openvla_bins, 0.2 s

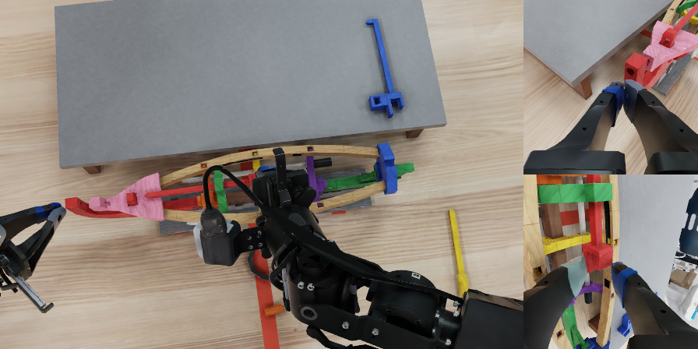R 5 8 729, -24 -48 84, -10 -85 -51, 22. L -240 42 718, 65 -59 48, 73 66 -18, 0. Camera 824, 0 -26 -97

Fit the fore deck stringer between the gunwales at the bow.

124 128 128 128 128 128 29 128 128 128 128 128 128 0
